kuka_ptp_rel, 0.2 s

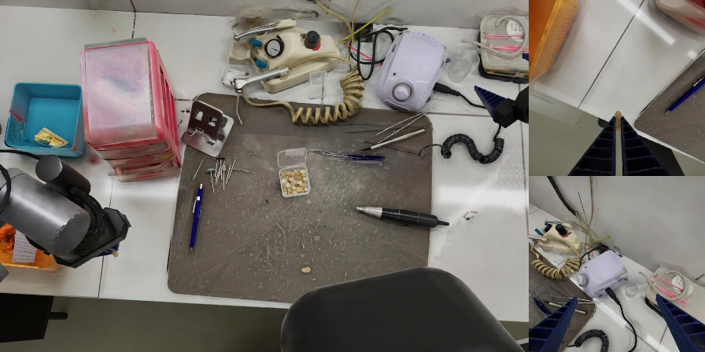R joints -7 -41 -33 -103 -71 74 -124, 443 -417 198, 76 31 -57, 38 -92 0, 103. L joints -54 82 -61 -110 87 71 27, 308 289 93, -2 -6 -100, 33 -94 5, 8. Camera 135 57 1072, 24 -5 -97, -21 -98 0

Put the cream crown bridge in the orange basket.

L: PTP_REL {A1 2.87, A2 5.15, A3 3.81, A4 2.89, A5 3.92, A6 0.34, A7 -10.04}
L: GRIP(4.4)
